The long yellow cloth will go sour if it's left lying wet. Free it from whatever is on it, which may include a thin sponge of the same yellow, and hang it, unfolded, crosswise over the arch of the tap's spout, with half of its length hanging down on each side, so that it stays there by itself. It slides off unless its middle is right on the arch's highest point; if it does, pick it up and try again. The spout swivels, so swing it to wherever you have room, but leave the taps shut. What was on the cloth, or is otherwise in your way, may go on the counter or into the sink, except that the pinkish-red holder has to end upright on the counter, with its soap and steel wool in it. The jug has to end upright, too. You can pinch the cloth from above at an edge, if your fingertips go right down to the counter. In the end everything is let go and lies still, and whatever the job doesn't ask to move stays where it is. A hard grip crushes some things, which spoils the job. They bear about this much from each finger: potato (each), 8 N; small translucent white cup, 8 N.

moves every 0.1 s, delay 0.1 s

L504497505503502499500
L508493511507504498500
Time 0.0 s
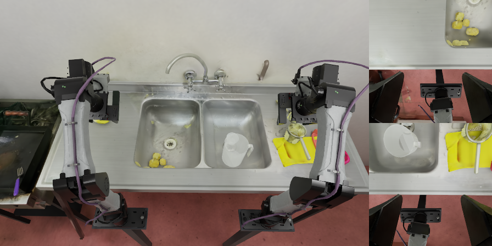C556 R597668361502588547600499498087 L430669365501590544600501497087

L516488521513508496500
L525483529519513493500
L532482534522516491500
L535480536524518490500
L537478537525519490494
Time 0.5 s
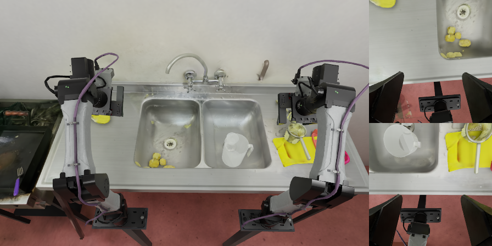C556 R597668361502588547600499498087 L436667373510583555599496488087

L538476538526520489494
L539476538527520489494
L539475538528521489500
L540473537528521489500
L539470537529521490500
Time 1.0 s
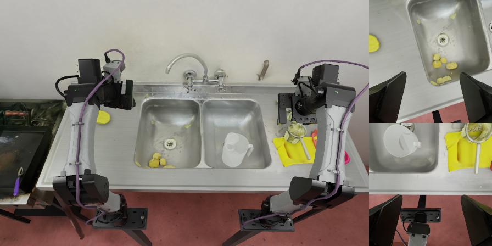C556 R597668361502588547600499498087 L447666386532566568594488468079

L540470536529521490500
L540472535528521489500
L539474534527521489495
L538477534526520489495
L537483534523519489495
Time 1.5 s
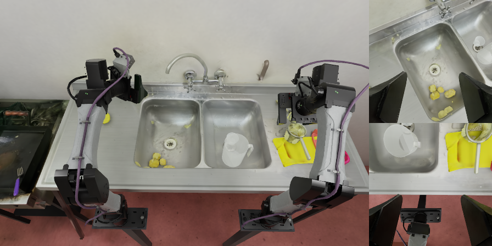C556 R597668361502588547600499498087 L460663398553542574583489446076

L536487532521519489500
L527486522517515491500
L525485517516513492500
L523484514515512493500
L523487514514512493500
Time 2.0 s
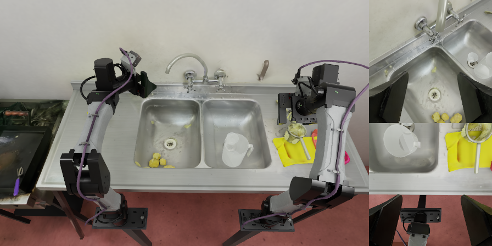C556 R597668361502588547600499498087 L469663409567523570573492432073

L518492510510510495500
L516493507508509495500
L515490505508509496500
L515491505508508496500
L515494505507508496500
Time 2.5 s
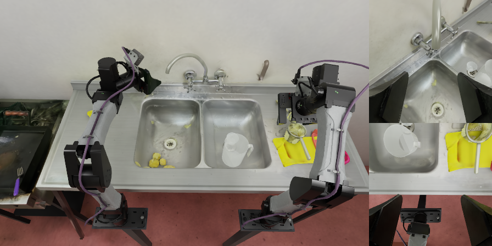C556 R597668361502588547600499498087 L473662413573513567568496426073

L514494505507508496500
L514495504506508496500
L512496503505507497500
L510496501504506498500
L509496499503505498500
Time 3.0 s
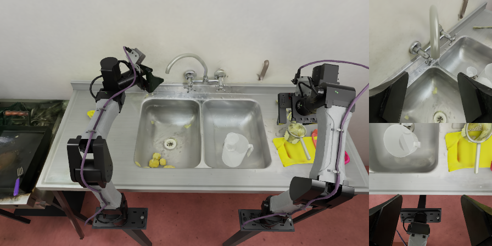C556 R597668361502588547600499498087 L476661416577507564564498423073

L507496498502504499500
L507497498502504499500
L507498498502503499500
L506498498502503499500
L505499498501503499500
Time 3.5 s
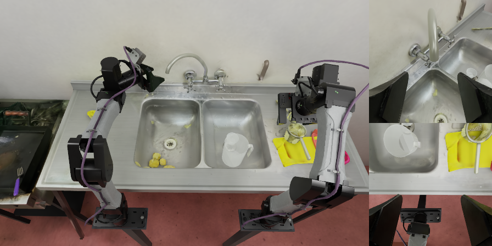C556 R597668361502588547600499498087 L477660416578505562563499422073

L503501499
L501503499
L500502500
L500501500
hold
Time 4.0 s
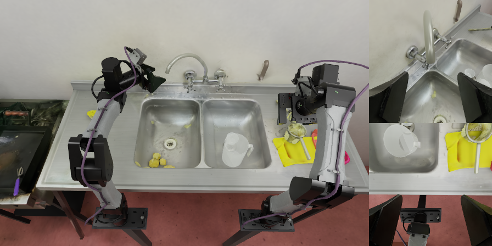C556 R597668361502588547600499498087 L478660416580504560561499420073

hold
L504500504500500500493
L509500509500500500493
L517498517500499500487
L521493524501499500491
L523486527503497500487
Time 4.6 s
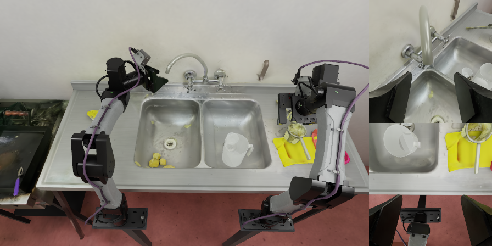C556 R597668361502588547600499498087 L483663418582506557558497418060

L521486527503494500492
L516470516506490499489
L512453506510487497493
L512454494510482496490
L516456483510479495493
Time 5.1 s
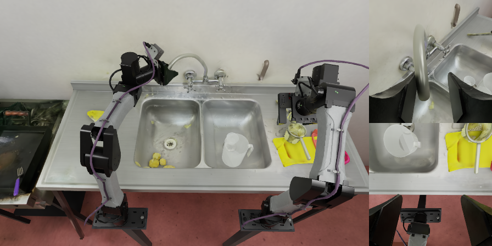C556 R597668361502588547600499498087 L493661424580504560560499420043

L520467473508479496500
L522476471507479496500
L518483477506478496500
L514490482504476496500
L513494486503476497500
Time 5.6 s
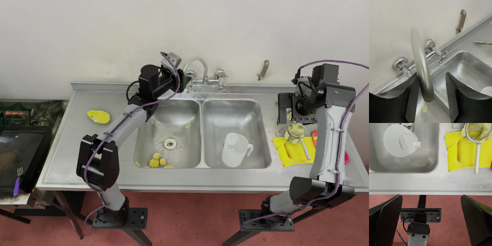C556 R597668361502588547600499498087 L506660414567502574574500433038

L513496487503476498500
L514491489504475498500
L514486490505475497500
L516483493506475497500
L518484498507475497500
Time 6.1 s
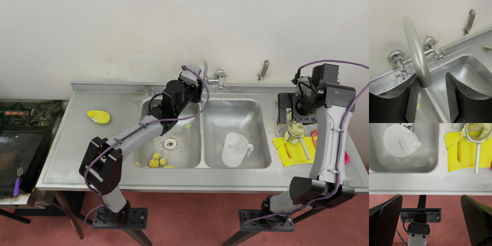C556 R597668361502588547600499498087 L519664406550503587587501450038

L521483502507474497500
L522482503507474498500
L521482505507474498500
L519482505506475498500
L517483506505476499500
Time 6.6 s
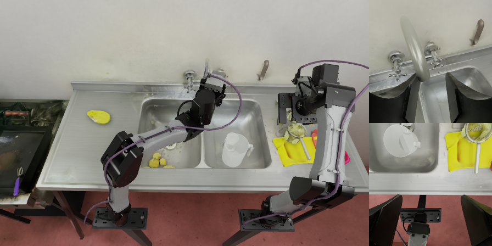C556 R597668361502588547600499498087 L534664405528497596596502472038

L515484506505477499500
L513485506505479499500
L510486505504481499500
L503486503503485499500
L502487503502487500500
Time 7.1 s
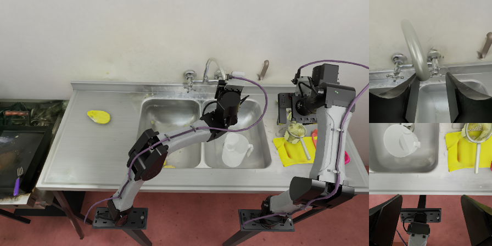C556 R597668361502588547600499498087 L545663407508492599600503492038

L502488502502489500500
L504489502502490500500
L503491501501492501500
L502491500501492501500
L503492500501493501500
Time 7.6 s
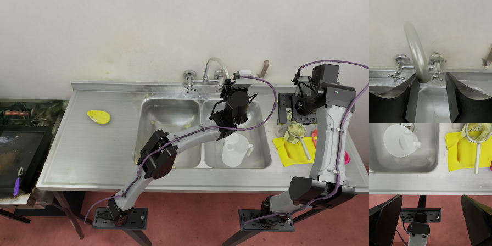C556 R597668361502588547600499498087 L548662409498490599600502502038

L504492500501493501500
L504492500501494501500
L503492499500495501500
L500493498500496502500
L499493497500497502500
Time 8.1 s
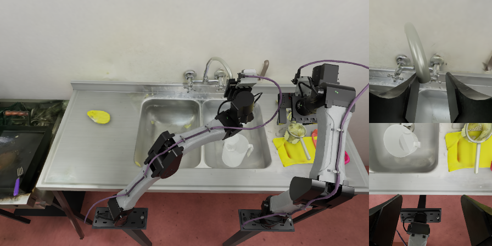C556 R597668361502588547600499498087 L551661410492489599600501508038

L498494497499497502500
L498494498499497502500
L498495498499498502500
L498497498499498503500
L498500498499498503500
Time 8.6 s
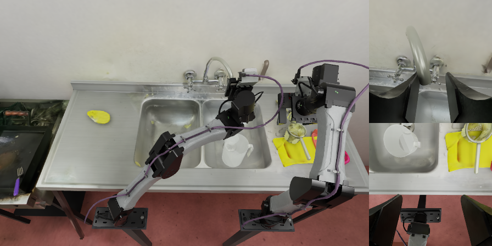C556 R597668361502588547600499498087 L551660410491488599600500509038

L498500499499498502500
L498501500
L498502501
L498504501
L499504501
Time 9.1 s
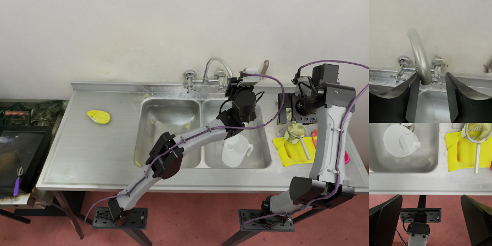C556 R597668361502588547600499498087 L551659409490488599599502510038

L499503501
L500503501
L500503501
L500502501
hold
hold
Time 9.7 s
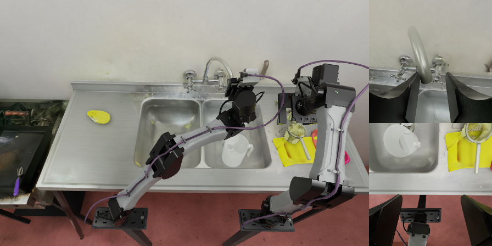C556 R597668361502588547600499498087 L551660409490488599599503510038

hold
R504498505503500499500 L499490494501500498500
R508496510506499499500 L498480488503500495500
R514502518508499498491 L499476474503500493514
R519508523509498498491 L500471461504501492514
R513508520507497499495 L498470464504501492509
R513512521507496500494 L490461461505500490510
R514519523506496500494 L482456462505499488510
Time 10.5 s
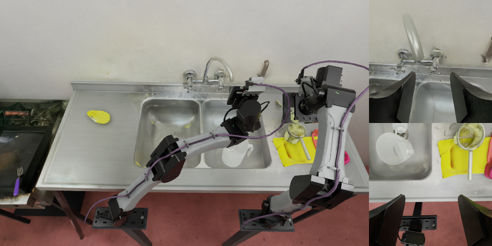C556 R603671366504586551600497497078 L555662400492490599600505508053

R511518518504497500500 L480459470505499488506
R513520520504496500494 L472461478503500488500
R515522523505496500494 L467466482502501490500
R512520519504496501500 L471471487501501491500
R513524521503496501494 L468474489500502491500
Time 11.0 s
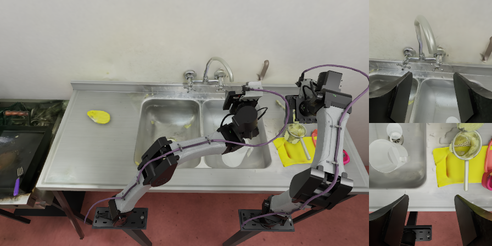C556 R609680371503585552600497499068 L549658392491490599600502509061

R514526524504496501494 L465481490499503493500
R512521519504496501500 L471487492499503496500
R513525520504496501494 L468484493498503495506
R515525522504496501494 L464485494498504495506
R517532523504496501491 L457488492496506497505
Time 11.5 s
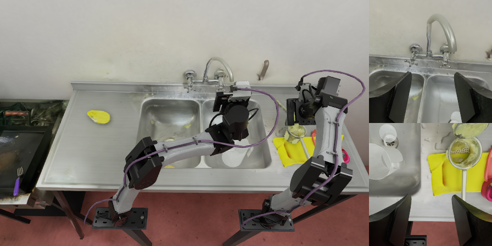C556 R614690376502585552600497501059 L539657388491494599600501509065

R519538523503496502494 L454486491496507496500
R512527518503496502500 L468485493498506495500
R512525519504496501493 L469489492497507495500
R513526520505496501493 L467495492496508496500
R511523516504496501500 L472498493496507497500
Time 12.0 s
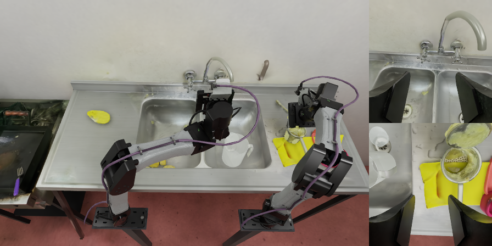C556 R620702381500585552600499502047 L524656387494500600600502506068

R512526516503497502494 L466492492496506496500
R513525519504496501494 L464492490496507495500
R511521517504496501500 L469495490496506497500
R506515511503497501500 L465494490496506496506
R502506506503497501500 L464496489496507496506
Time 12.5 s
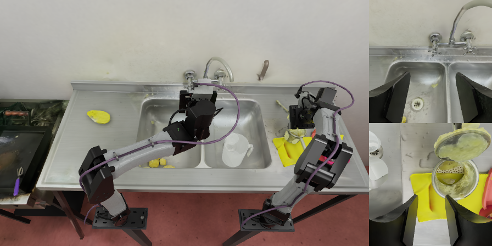C556 R625712386499585553600499504040 L511657385498507600600504502069

R500502505503498501500 L467499489496506497500
R499502503502498502500 L464497489495506496500
R499502502501498502500 L464497488495507496500
R498503502 L466500488495507497500
R499503501 L464500486494507497505
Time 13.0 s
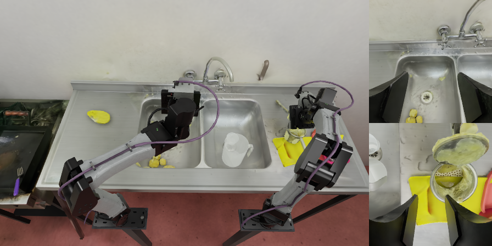C556 R626712387498584555600499505040 L496658383501514599600505499073

R499503501 L464501486494508497505
R499502501 L463504486494507497500
R499502500 L462505485493507497500
L464506484493508497500
L469506485493508497500
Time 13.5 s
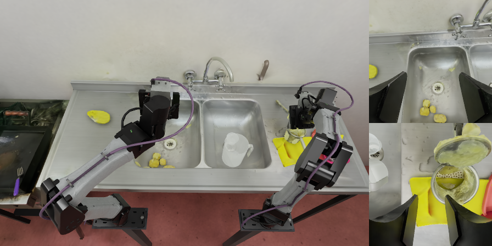C556 R626713387496583555600500506040 L479659381503522597600506496078

L468506484493509497505
L468505483493510497505
L467504483494510498500
L472501483495510498500
L487500485497510498500
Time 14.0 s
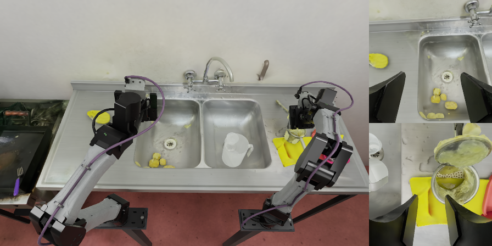C556 R625713387496583555600500506040 L461662378504532595600504494082

L492499487498511498500
L493496488499510498500
L489492488501508498500
L494488489503507498500
L498485489504508497500
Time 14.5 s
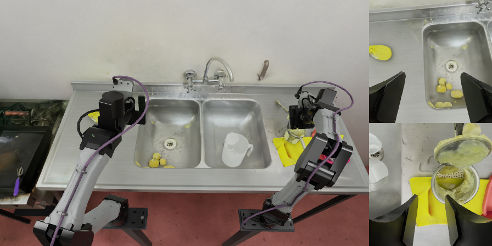C556 R625713387496584555600500506040 L453666376508541591599503490082

L498484490504507497500
L496483491505506498500
L497480491506506498500
L498478492506506498500
L498477492507505498500
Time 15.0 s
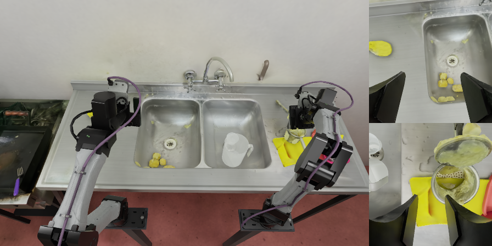C556 R625713387496584555600500506040 L450668375511545589599502487082

L499477493507505498500
L502479493507505498500
L504478494508504498500
L505478494508504498500
L505477495508504498500
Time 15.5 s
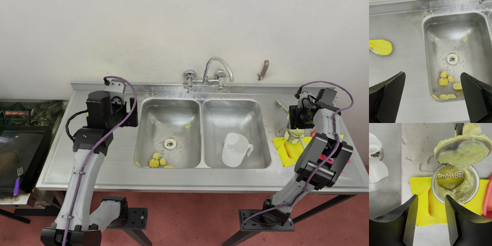C556 R625713387496584555600500506040 L448668374512546588599501486082

L505478495508504498500
L503480496508502499500
L502486498505501499500
L501492501503501500500
L501496503
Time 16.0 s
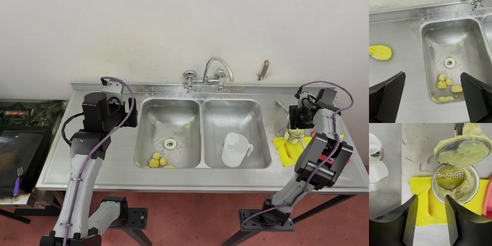C556 R625713387496584555600500506040 L449663372516540590599500483082

L500500503
L499500503
L499500503
L499501503
L499501502
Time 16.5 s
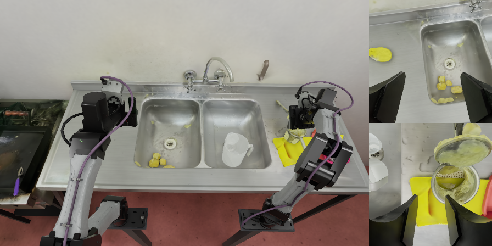C556 R625713387496584555600500506040 L449662372516539591598500482082

L500502501
L500502501
hold
L500502500
L500502500
